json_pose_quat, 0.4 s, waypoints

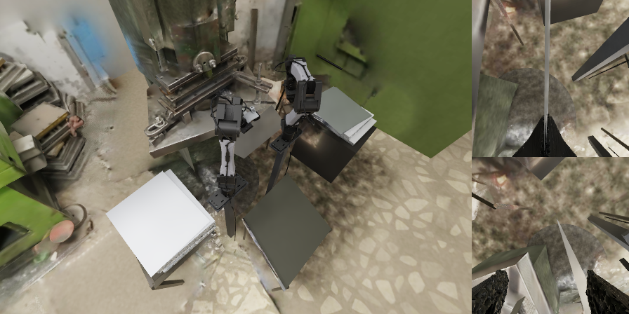R 124 -388 463, -1 -25 -97, -76 64 -15, 64. L 193 -122 357, -10 -54 -84, -97 25 -5, 1. Camera -339 515 1358, 38 -38 -85, -71 -71 0
{"right": {"position": [0.124, -0.388, 0.463], "rotation": [0.058, 0.413, -0.902, 0.111], "gripper": 0.064}, "left": {"position": [0.193, -0.122, 0.357], "rotation": [0.210, 0.581, -0.762, 0.193], "gripper": 0.001}}

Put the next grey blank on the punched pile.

{"right": {"position": [0.117, -0.380, 0.477], "rotation": [0.080, 0.418, -0.898, 0.111]}, "left": {"position": [0.188, -0.131, 0.362], "rotation": [0.231, 0.572, -0.761, 0.202], "gripper": 0.000}}
